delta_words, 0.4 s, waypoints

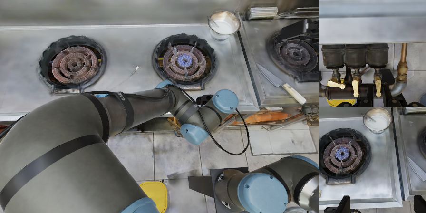R 359 336 326, -1 87 49, 100 0 2, 88. L 207 772 202, 0 100 0, 100 0 3, 16. Camera 766, 2 93 37, 100 -2 0

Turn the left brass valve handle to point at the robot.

L left 16 up 5 away 1 ccw 24 open 1
